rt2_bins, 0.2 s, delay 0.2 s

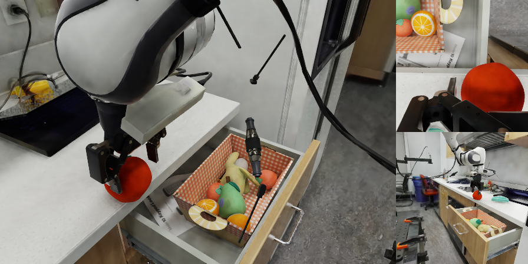R 640 203 250, -2 -1 -100, -9 100 -1, 88. Camera 319 425 610, 52 -63 -58, -77 -63 0

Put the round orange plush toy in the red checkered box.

0 128 128 129 128 128 128 0
